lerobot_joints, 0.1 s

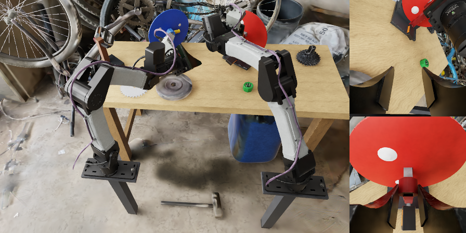R joints 35 131 118 -19 71 30, 541 -138 681, 77 -62 -17, -63 -78 0, 32. L joints -28 94 52 32 14 -44, 397 43 652, 73 -66 -18, -37 -60 71, 52. Camera -410 -17 1332, 61 12 -78, 12 -99 -6
{"right_j1.pos": 35.3, "right_j2.pos": 130.6, "right_j3.pos": 117.6, "right_j4.pos": -18.6, "right_j5.pos": 71.4, "right_j6.pos": 30.3, "right_grip.pos": 37, "left_j1.pos": -28.1, "left_j2.pos": 94.4, "left_j3.pos": 51.5, "left_j4.pos": 32.2, "left_j5.pos": 13.8, "left_j6.pos": -43.5, "left_grip.pos": 60}

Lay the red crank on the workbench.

{"right_j1.pos": 38.5, "right_j2.pos": 128.2, "right_j3.pos": 117.6, "right_j4.pos": -30.6, "right_j5.pos": 71.7, "right_j6.pos": 39.2, "right_grip.pos": 0, "left_j1.pos": -28.1, "left_j2.pos": 94.4, "left_j3.pos": 51.5, "left_j4.pos": 32.2, "left_j5.pos": 13.9, "left_j6.pos": -43.5, "left_grip.pos": 60}
